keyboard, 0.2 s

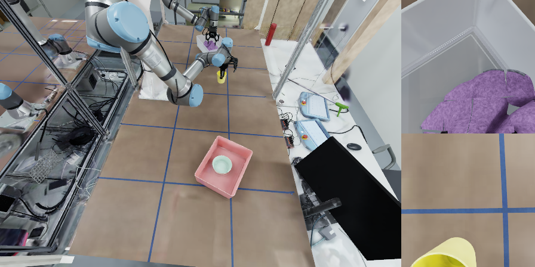R 192 881 1159, 2 99 14, -9 14 -99, 4. L 140 948 1782, -5 97 -23, -98 0 18, 70. Camera 1016, 2 82 57, 100 -3 0

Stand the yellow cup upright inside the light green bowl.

R> a2 r24 s33 x4 L> r1 z17
